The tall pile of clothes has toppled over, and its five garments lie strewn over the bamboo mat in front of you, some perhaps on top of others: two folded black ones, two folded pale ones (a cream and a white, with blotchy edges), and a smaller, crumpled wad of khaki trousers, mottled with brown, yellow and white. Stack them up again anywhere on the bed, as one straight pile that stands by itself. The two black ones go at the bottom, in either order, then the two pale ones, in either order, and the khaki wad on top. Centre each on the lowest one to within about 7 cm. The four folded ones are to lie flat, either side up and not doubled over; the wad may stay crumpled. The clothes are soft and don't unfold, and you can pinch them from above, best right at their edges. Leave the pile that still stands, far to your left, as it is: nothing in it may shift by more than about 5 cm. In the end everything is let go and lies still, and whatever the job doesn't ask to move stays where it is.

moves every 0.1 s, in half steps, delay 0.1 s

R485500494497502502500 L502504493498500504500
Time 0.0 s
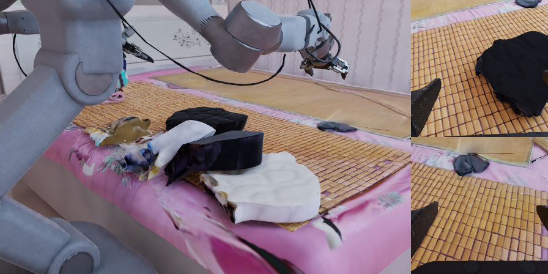C518 R598558575542559569585501447101e516516443 L445556654575556536544499410100e313515576

R469500486494504505500 L503508485497502505500
R433498474490508510485e496476465 L513510464493506511485e489464544
R408498463486512514485e501454453 L516518452490506516485e490456564
R385498461481512515478 L519524440489510521477
R378498461480512516486 L519526437486510521485
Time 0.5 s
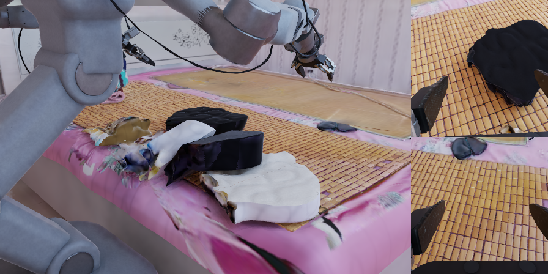C518 R582558566543570557577504437084e516510437 L447560645568567529542497409083e313508587

R377496460480512516480e513446474 L523518441488508520479e507418612
R382494460481512515486 L517524441489510521486e519412618
R381494462482512516479 L517526438489512521479
R381496462482512516486e511478501 L517524441488510520486
R383496465484512515480e519478508 L517522441488508520479e555448592
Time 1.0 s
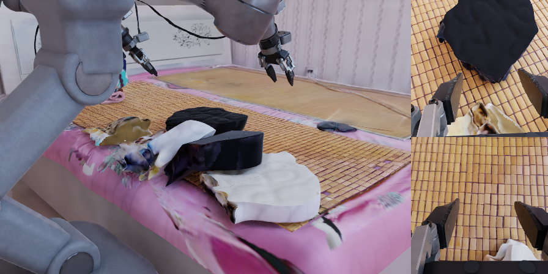C518 R553559554536586537567504425055e519503434 L452566631556581516537493407052e319494610

R386498462482512516486 L515524442490508520485e562456586
R383502468482512516489 L511524443490510520489
R382504473484512515495e531488539 L511526440489510519500
R378508474485512517500e564420549 L509526444489510519500
R387510467483512514500 L510528441489508519500
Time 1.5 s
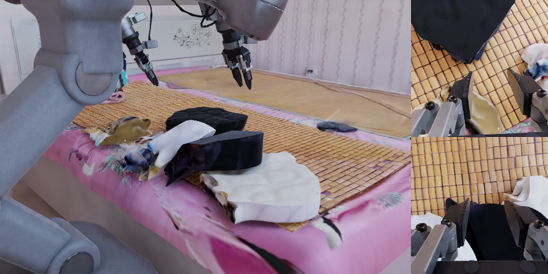C518 R523561545525595519555502416040e526498443 L454573615541591502532488406036e334487628

R389512465480512513500 L507530444490508520500
R388512468480512513500e562404604 L507530441490510520500
R395512470481510512500 L506530447490508520500
R394514469483510514500 L505530445489508519500
R405514473484510512500e520472596 L506526452491506515500
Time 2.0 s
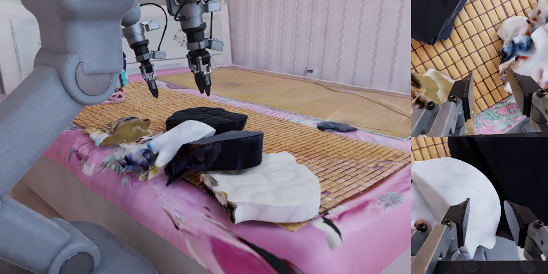C518 R494565537512599500543494410040e539479464 L455581599524597490529483406036e352487638

R419512478486508511500e513484584 L503524462493506513500
R448508485491506507500 L502516473495504509500e549492517
R468506492495502504500 L503510488498502507500
R486504496 L502506496
R493502498e502492509
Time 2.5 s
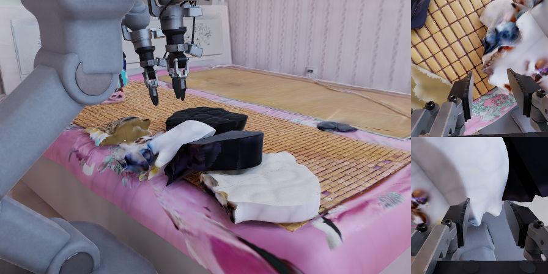C518 R481566534506600492539491409040e542477478 L456585593516598486527481406036e363488642

R498500497e501492504
hold
hold
hold
R510502500500492503500
R521502501500482503500
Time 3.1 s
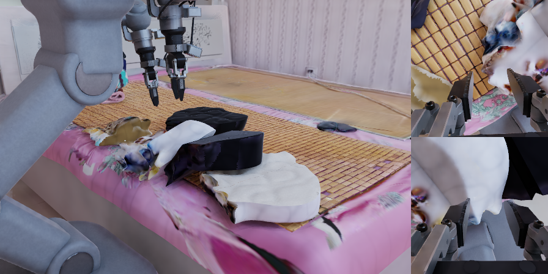C518 R481567533506600492543491410040e541475476 L456585593516598486527482406036e363488642

R548504503501464504500
R567504504502448509500
R582506504500442510495e487456416
R585506507502440509495e485456433
R588506505501440507494
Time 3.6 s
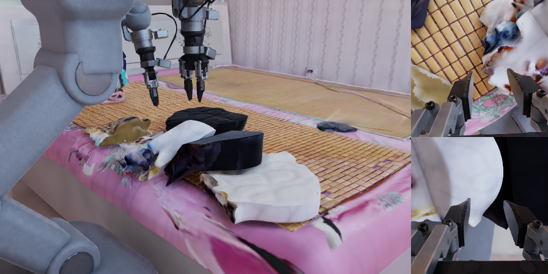C518 R496568535501600495581497441036e540465464 L456585593516598486527482406036e363488642

R585508504499440508500
R583510508500440510500
R602506496498432507500e450226646
R629504480494422505500e435272643
R646504472492414506500e444346610
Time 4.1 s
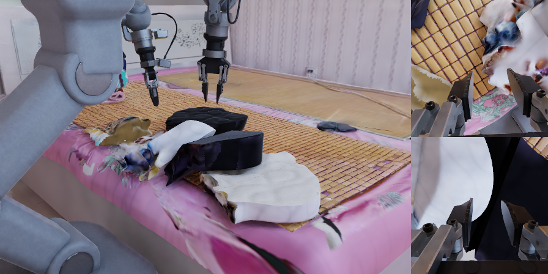C518 R507571542494600500598506484033e536440473 L456585593516598486527482406036e363488642

R647504471491408507500e457402595
R645504470489404509500e467438594
R627506471488414507500e475462594
R608506476489426506500e483482582
R575504489494460502500
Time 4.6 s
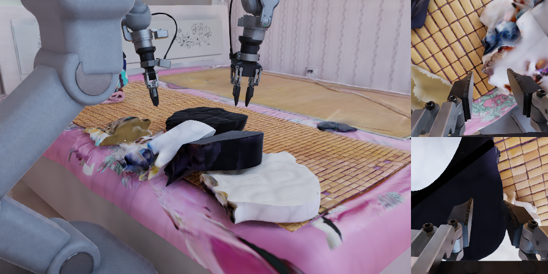C518 R531573540489599492587513548033e530425490 L456585593516598486527482406036e363488642

R537506499498482501500
R513504500500492500500
R504500499
hold
hold
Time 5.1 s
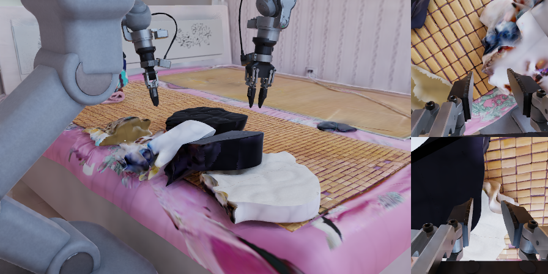C518 R536574540490599491583514554033e530426496 L456585593516598486527482406036e365489642

R499514498 L503518498
R498528497 L508536494500502500500
R493552495 L509566485500504500500
R492564496 L512586480e551522503
R489566493 L508588478500502503500e555518505
R491560495 L506576488501504502500
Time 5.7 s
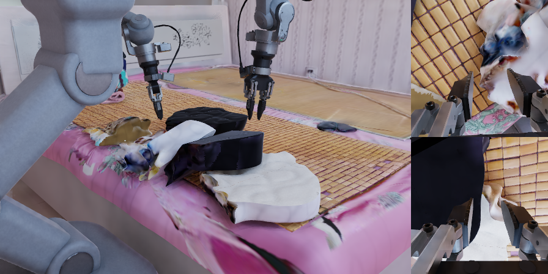C518 R534586538490599491583514554033e533432498 L460600590517598486525482405036e371493642

R493548498 L505558493
R493540498 L498548491
R494520499500498500487 L499524493500500503486e531490506
R493508498498498501487 L498506494498500501486e531476511
R491504495498500501480 L499500496500502500477
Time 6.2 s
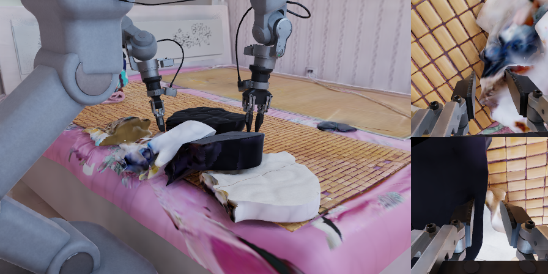C518 R533593538490599490583514554024e535438501 L462609588517597486525482405024e378495642

R492502496500500500486 L499500498501502502484
R496502498500500500482 L497500500501500502481
R495502497501500502486 L498500497500500500489e518478506
R493502495501500502491 L498500497500500500490e516478508
R495502497500500503491 L497500500498502501490
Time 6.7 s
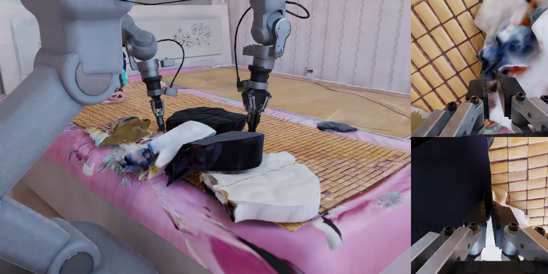C518 R533593538490599491583513555010e535438501 L462609588517598487524483405010e382492643

R495502497498500501491 L497500500498500501490
R495504497
R495502497
R495502497
R495502497
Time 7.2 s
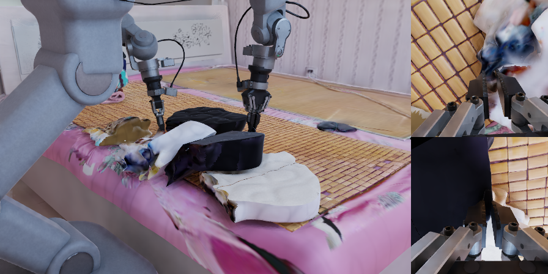C518 R533593538490599491583513555010e535438501 L461609588516598486525482405010e382491644

R495502497
R495502497
R495502497
R495502497
R495502497
R495502497
R499500506500498500491
R504498512500494500491
R515492532504490499491
R528486552508486497491
R540482570509484493491
R550480580510482490491
R554486585510482490491
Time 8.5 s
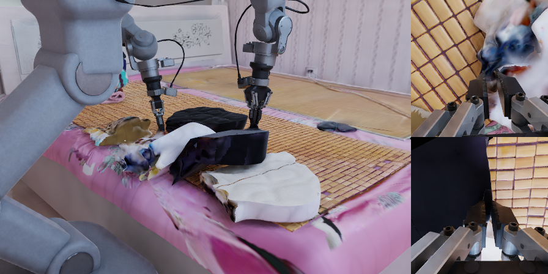C518 R537591547493599492575511565010e533439507 L461609588516598486525482405010e382491644

R556490591510482490491e498518527
R557494592511484489491e500524526
R561496594511486489491
R560498593510486490491
R559500591510486490491
